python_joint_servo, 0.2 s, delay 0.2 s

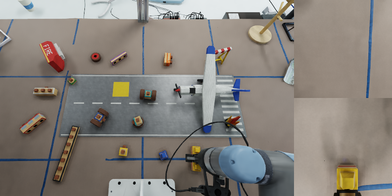R joints 10 -83 120 -84 97 -92, 201 -228 37, 0 0 -100, 9 100 0, 31. L joints -92 -88 -91 -74 -134 16, 409 878 193, -22 1 -98, -3 -100 0, 88. Camera 226 -18 691, 35 -1 -94, -1 -100 1
right.servo_j([0.180, -1.442, 2.095, -1.464, 1.689, -1.603])
right.gripper.move(0.031)
left.servo_j([-1.597, -1.529, -1.583, -1.289, -2.341, 0.271])
left.gripper.move(0.088)

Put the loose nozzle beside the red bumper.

right.servo_j([0.185, -1.445, 2.145, -1.512, 1.693, -1.607])
right.gripper.move(0.048)
left.servo_j([-1.533, -1.509, -1.635, -1.308, -2.338, 0.227])
left.gripper.move(0.060)
